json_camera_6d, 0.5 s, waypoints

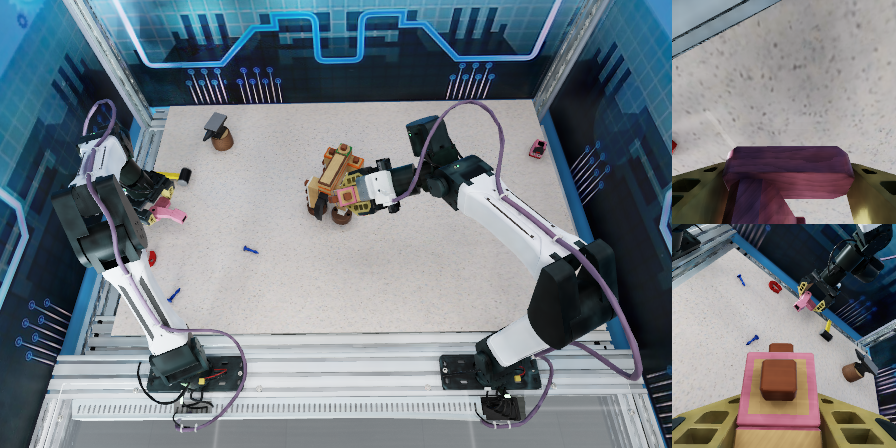R 25 -55 809, -91 21 35, -25 -96 -9, 31. L -432 -40 1033, 10 46 88, 40 -83 39, 60. Camera 933, -2 -49 -87
{"right": {"position": [0.025, -0.055, 0.809], "rotation": [-0.316, 0.172, -0.933, -0.252, -0.963, -0.092], "gripper": 0.031}, "left": {"position": [-0.432, -0.040, 1.033], "rotation": [-0.910, -0.318, 0.265, 0.403, -0.828, 0.390], "gripper": 0.060}}

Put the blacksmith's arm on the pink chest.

{"right": {"position": [0.023, -0.050, 0.807], "rotation": [-0.307, 0.175, -0.935, -0.263, -0.960, -0.093], "gripper": 0.017}, "left": {"position": [-0.351, -0.045, 0.970], "rotation": [-0.733, -0.553, 0.397, 0.601, -0.800, -0.005], "gripper": 0.047}}
